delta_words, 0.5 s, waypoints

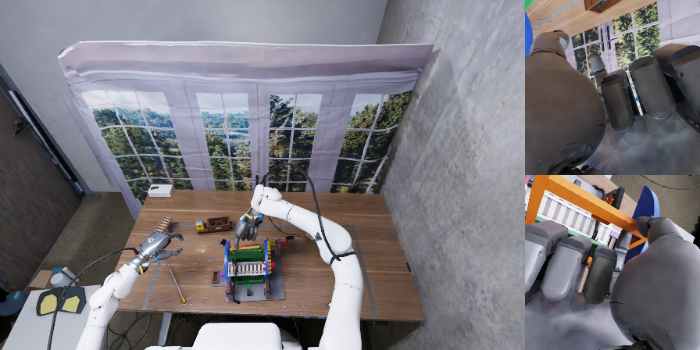R -125 1045 595, -16 50 -85, -4 -86 -50, 10, tips -67 -152 222, -66 -169 224, -35 -148 128, -15 -150 123, 1 -156 117. L -374 1076 631, 46 81 37, -4 -40 91, 29, tips -58 151 220, -57 190 221, -27 155 120, -5 155 118, 13 161 109. Camera 1312, -1 71 70, 100 1 0

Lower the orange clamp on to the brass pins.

R right 3 down 12 tipaway 1 tipright 2 close 10t500500500m500500500 L close 1t500500500i500500500m500500500l500500500
